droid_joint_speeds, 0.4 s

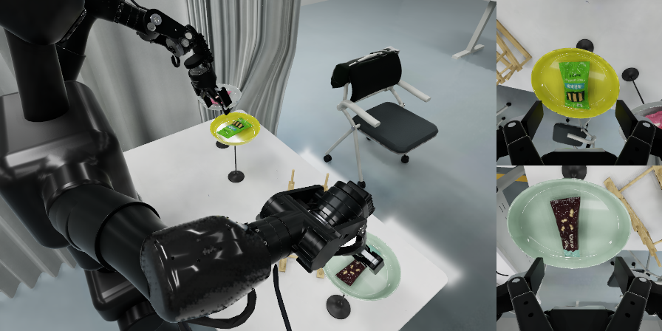R joints 110 -70 -34 80 -68 43 3, 425 -429 322, 49 2 -87, -6 100 -1, 78. L joints -139 18 63 -84 -19 -34 22, 441 175 341, 30 -5 -95, -20 97 -12, 87. Camera 41 -600 901, 41 61 -68, 83 -56 0

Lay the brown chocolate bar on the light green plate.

[0.13, -0.13, 0.02, 0.18, 0.04, 0.12, -0.13, 0.00, 0.00, 0.00, 0.00, 0.00, 0.00, 0.00, 0.00, 0.00]
